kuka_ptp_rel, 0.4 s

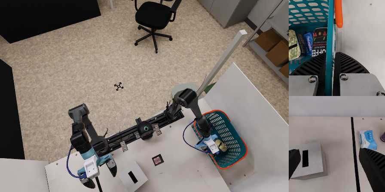R joints 1 41 -68 1 70 0, 210 -274 491, 78 4 -62, 4 -100 -1, 93. L joints 19 87 -38 -13 17 33, 321 383 185, 46 11 -88, -1 -99 -13, 8. Camera 247 -72 1352, -38 18 -91, 43 90 0

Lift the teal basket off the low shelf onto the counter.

L: PTP_REL {A1 -0.20, A2 -4.79, A3 -6.18, A4 6.34, A5 10.71, A6 -6.56}
L: GRIP(0.0)
